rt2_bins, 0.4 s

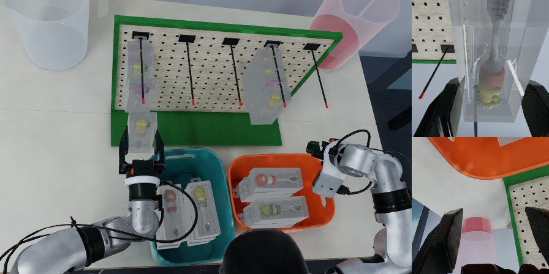R 315 -262 212, 43 -15 -89, 33 94 0, 60. L 322 150 280, 100 2 7, -2 100 1, 48. Camera 8 211 978, 39 -24 -89, -7 -97 23

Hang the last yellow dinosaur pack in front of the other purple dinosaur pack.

0 128 128 128 128 128 128 68 128 129 128 128 128 128 236
